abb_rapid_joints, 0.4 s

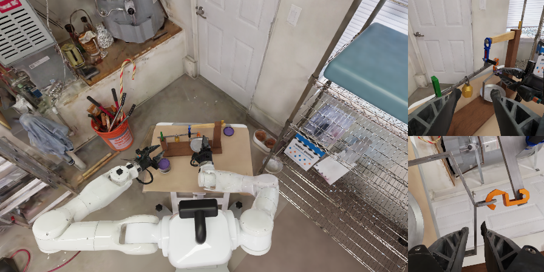R joints -38 -61 -8 -91 21 50 -60, 556 -37 133, 100 7 0, 2 -22 98, 14. L joints 89 12 -61 -125 -82 -12 -7, 424 194 240, 72 -62 -30, -65 -76 0, 43. Camera -99 3 1283, 50 -3 -86, -3 -100 2
T_ROB_R: MoveAbsJ [-37.8,-61.4,-7.6,-91.3,21.3,49.9,-60.3], vmax, fine, tool0;
T_ROB_R: g_MoveTo 14.4;
T_ROB_L: MoveAbsJ [88.8,12.3,-61.2,-125.1,-81.6,-12.3,-6.6], vmax, fine, tool0;
T_ROB_L: g_MoveTo 43.0;

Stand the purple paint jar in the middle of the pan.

T_ROB_R: MoveAbsJ [-38.4,-60.8,-7.6,-92.7,21.4,50.5,-61.1], vmax, fine, tool0;
T_ROB_R: g_MoveTo 14.8;
T_ROB_L: MoveAbsJ [88.0,16.8,-57.7,-125.5,-83.6,-17.1,-8.3], vmax, fine, tool0;
T_ROB_L: g_MoveTo 83.4;
